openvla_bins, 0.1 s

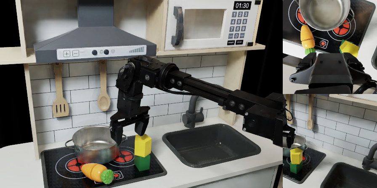R -28 85 621, -13 87 47, 78 -21 60, 51. Camera 425, 4 -93 -37

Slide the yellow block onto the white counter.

132 129 137 128 132 129 255
